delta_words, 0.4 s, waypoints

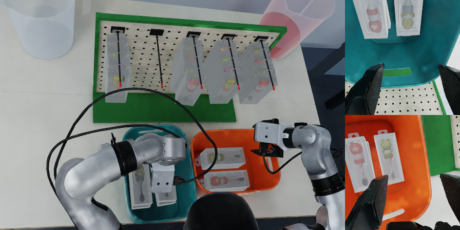R 406 771 307, -38 89 26, 6 -26 96, 60. L 130 788 243, -8 98 19, -99 -7 -8, 61. Camera 978, 21 89 41, 97 -23 0

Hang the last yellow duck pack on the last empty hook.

R left 1 cw 1 close 1 L left 5 down 8 near 13 tipnear 6 ccw 4 tipleft 2 close 1
